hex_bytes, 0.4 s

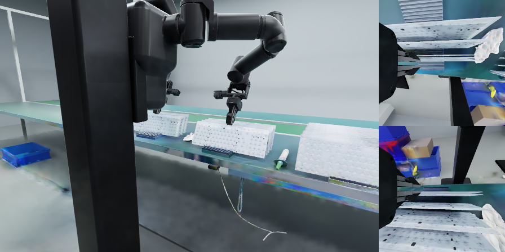R 198 188 968, -30 84 -45, 47 54 70, 10. L -213 188 1298, -24 85 -46, -40 -52 -75, 10. Camera 321, 0 21 98, 100 0 0

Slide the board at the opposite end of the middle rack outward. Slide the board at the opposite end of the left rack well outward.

7FF844813800800800E9F8017C9808800800800E7A
